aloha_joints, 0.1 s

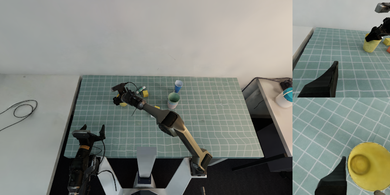R joints 52 136 -119 -17 43 28, 406 154 85, 49 31 -82, 53 -85 0, 75. L joints -1 -1 0 -7 22 -1, 174 281 152, 94 -9 -32, -6 -99 11, 100. Camera -143 -9 1022, 51 0 -86, 1 -100 0
[-0.025, -0.017, -0.006, -0.118, 0.386, -0.011, 1.00, 0.911, 2.373, -2.076, -0.303, 0.751, 0.488, 0.75]

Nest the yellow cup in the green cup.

[-0.025, -0.017, -0.006, -0.118, 0.386, -0.011, 1.00, 0.911, 2.366, -2.070, -0.302, 0.752, 0.486, 0.65]
